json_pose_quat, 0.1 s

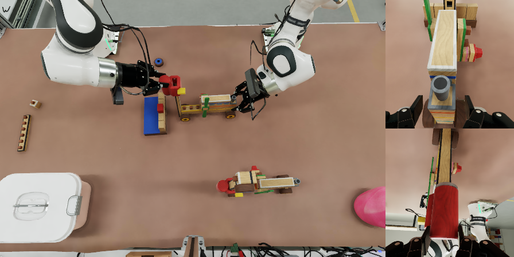R 408 -90 311, -23 80 -55, -95 -30 -3, 43. L 392 196 92, 7 -71 -70, -100 -8 -1, 64. Camera 830 28 933, -35 -2 -94, 0 100 -2
{"right": {"position": [0.408, -0.090, 0.311], "rotation": [0.292, -0.713, 0.517, 0.373], "gripper": 0.043}, "left": {"position": [0.392, 0.196, 0.092], "rotation": [0.257, 0.678, -0.627, 0.286], "gripper": 0.064}}

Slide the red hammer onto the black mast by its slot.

{"right": {"position": [0.410, -0.087, 0.284], "rotation": [0.289, -0.722, 0.509, 0.368], "gripper": 0.003}, "left": {"rotation": [0.257, 0.677, -0.627, 0.286], "gripper": 0.063}}
